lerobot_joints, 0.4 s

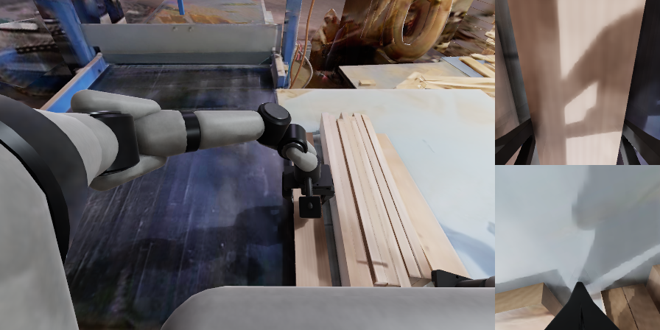R joints -74 106 -119 -133 -84 -14 -26, 200 -279 14, 26 1 -96, 27 96 9, 0. L joints -58 17 -72 -86 -39 -34 -64, 427 -88 12, -3 -17 -99, 10 98 -17, 67. Torso joints 709. Base. Camera 64 60 505, 70 0 -71, 0 -100 0
{"right_j1.pos": -74.0, "right_j2.pos": 106.4, "right_j3.pos": -118.5, "right_j4.pos": -132.8, "right_j5.pos": -84.1, "right_j6.pos": -13.8, "right_j7.pos": -25.7, "right_grip.pos": 0, "left_j1.pos": -57.6, "left_j2.pos": 17.1, "left_j3.pos": -72.2, "left_j4.pos": -86.2, "left_j5.pos": -38.7, "left_j6.pos": -33.7, "left_j7.pos": -63.9, "left_grip.pos": 75, "t1.pos": 708.8, "forward.pos": 0.0, "left.pos": 0.0, "turn_left.pos": 0.0}

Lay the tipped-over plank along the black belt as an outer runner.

{"right_j1.pos": -74.0, "right_j2.pos": 106.4, "right_j3.pos": -118.7, "right_j4.pos": -132.9, "right_j5.pos": -84.1, "right_j6.pos": -13.8, "right_j7.pos": -26.1, "right_grip.pos": 0, "left_j1.pos": -58.0, "left_j2.pos": 17.3, "left_j3.pos": -72.4, "left_j4.pos": -86.6, "left_j5.pos": -38.3, "left_j6.pos": -33.7, "left_j7.pos": -64.0, "left_grip.pos": 29, "t1.pos": 708.8, "forward.pos": 0.0, "left.pos": 0.0, "turn_left.pos": 0.0}
